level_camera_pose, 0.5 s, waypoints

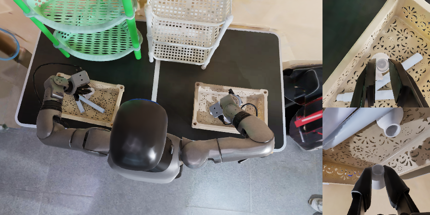R 327 816 222, 45 87 20, -41 0 91, 17. L -303 835 288, 46 86 20, 42 -2 -91, 17. Camera 920, 2 97 24, 100 -2 0
R582704306545587520459500591017 L424709322546586520542498409017

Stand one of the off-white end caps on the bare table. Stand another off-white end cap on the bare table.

R582702306545587521459500591000 L470708337551571547569498428000
